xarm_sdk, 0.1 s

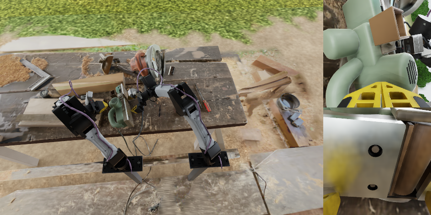R 356 194 38, -25 88 -41, 96 26 -5, 90. L 306 324 120, 50 -77 -40, 1 -46 89, 0. Camera -198 22 935, 50 -2 -87, -5 -100 -1
right.set_servo_cartesian([355.7, 194.3, 37.8, -173.7, -65.7, 99.3])
right.set_gripper_position(806)
left.set_servo_cartesian([305.9, 323.6, 119.6, 114.5, -12.8, 27.2])
left.set_gripper_position(0)

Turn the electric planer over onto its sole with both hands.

right.set_servo_cartesian([356.0, 194.3, 49.4, -176.2, -67.1, 102.2])
left.set_servo_cartesian([305.9, 323.6, 119.6, 114.5, -12.7, 27.2])
left.set_gripper_position(4)
